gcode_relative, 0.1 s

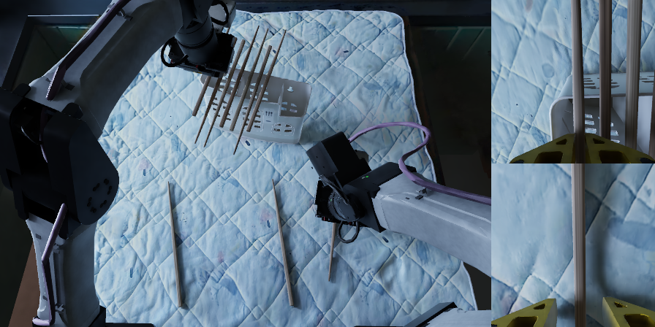R 246 -159 13, 30 -5 -95, -17 -99 0, 28. L 446 77 166, 29 -7 -96, -26 -97 -1, 5. Camera -1 0 698, 44 2 -90, 1 -100 -2

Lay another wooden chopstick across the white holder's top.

T1 G91 G1 X0.0 Y0.0 Z0.0 A-0.1 B0.0 C0.0 S0.0
T2 G91 G1 X0.4 Y-0.5 Z0.8 A0.0 B0.0 C0.0 S20.4
